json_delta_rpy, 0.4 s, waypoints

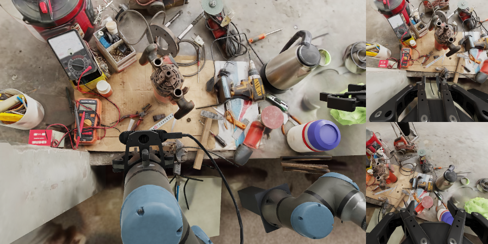R 377 -332 419, 46 -1 -89, 1 -100 2, 88. L 366 199 337, 35 -3 -94, -21 -98 -5, 33. Camera 337 185 908, 13 -19 -97, -28 -95 14

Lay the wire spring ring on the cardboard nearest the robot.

{"left": {"position": {"x": -10.4, "y": -14.8, "z": -147.1}, "rotation": {"roll": 2.9, "pitch": 12.4, "yaw": -23.8}}}
